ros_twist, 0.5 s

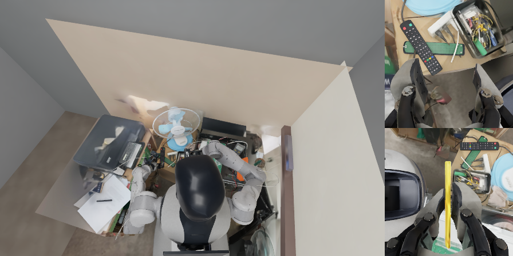R 352 37 231, 3 70 -71, 100 1 5, 7. L 407 274 39, 64 -43 -64, -51 -86 7, 62. Camera -111 16 1399, 53 -1 -85, -1 -100 0

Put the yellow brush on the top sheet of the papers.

right_twist: {linear: {x: 0.000, y: 0.091, z: 0.000}, angular: {x: 0.00, y: 0.00, z: 0.00}}
right_gripper: {position: 0.000}
left_twist: {linear: {x: -0.033, y: -0.049, z: 0.156}, angular: {x: -0.08, y: -0.09, z: -0.67}}
left_gripper: {position: 0.063}
